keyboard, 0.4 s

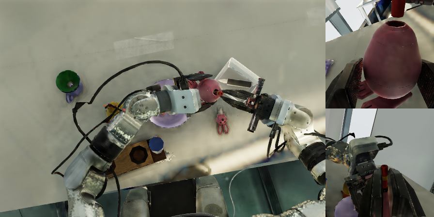R 130 609 162, -93 -27 24, 31 -28 91, 7. L 108 672 191, 92 25 31, 20 39 -90, 54. Camera 822, 0 98 22, 100 0 0

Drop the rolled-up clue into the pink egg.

R> a2 f5 w3 x7 L> x41
